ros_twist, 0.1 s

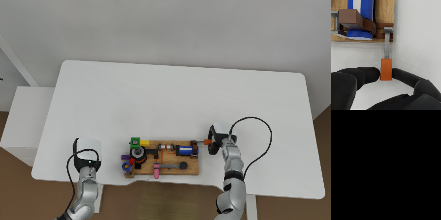R 431 -219 42, 1 27 -96, 100 2 2, 16, tips -11 96 188, -10 128 191, -17 98 120, -37 101 116, -58 103 121. L 336 250 168, 33 37 -87, 94 -18 29, 20, tips -6 87 196, -5 121 200, 5 92 124, 26 97 121, 46 101 126. Camera -3 -30 1193, 45 0 -89, 0 -100 0

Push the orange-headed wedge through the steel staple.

right_twist: {linear: {x: 0.002, y: 0.020, z: 0.001}, angular: {x: 0.00, y: 0.00, z: 0.00}}
right_gripper: {position: 0.000}
right_thumb: {thumb_x: 0.000, thumb_y: 0.000, thumb_z: 0.000}
right_index: {index_x: 0.000, index_y: 0.000, index_z: 0.000}
right_middle: {middle_x: 0.000, middle_y: 0.000, middle_z: 0.000}
right_ring: {ring_x: 0.000, ring_y: 0.000, ring_z: 0.000}
right_little: {little_x: 0.000, little_y: 0.000, little_z: 0.000}
left_twist: {linear: {x: 0.000, y: 0.000, z: 0.000}, angular: {x: 0.00, y: 0.00, z: 0.00}}
left_gripper: {position: 0.026}
left_thumb: {thumb_x: 0.000, thumb_y: 0.000, thumb_z: 0.000}
left_index: {index_x: 0.000, index_y: 0.000, index_z: 0.000}
left_middle: {middle_x: 0.000, middle_y: 0.000, middle_z: 0.000}
left_ring: {ring_x: 0.000, ring_y: 0.000, ring_z: 0.000}
left_little: {little_x: 0.000, little_y: 0.000, little_z: 0.000}
